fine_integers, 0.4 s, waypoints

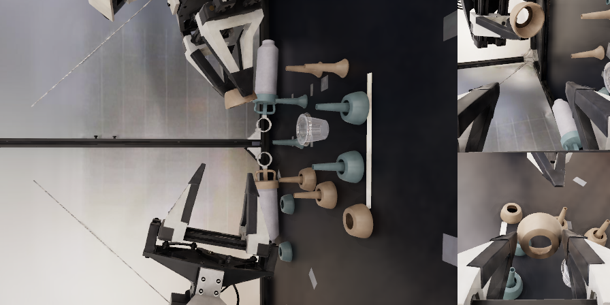R 38 -58 142, 5 94 -34, 98 2 19, 36. L 62 43 151, 10 -97 -21, 1 21 -98, 53. Camera -311 7 198, 99 2 -14, -14 0 -99
3850,-5847,14150,-13835,-16042,-11731,3611,6183,4329,15094,-879,23803,-19226,5344

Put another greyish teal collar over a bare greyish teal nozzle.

4604,-7316,12569,-15249,-20923,-9323,2512,13400,7109,11934,-3233,26581,-12764,5396
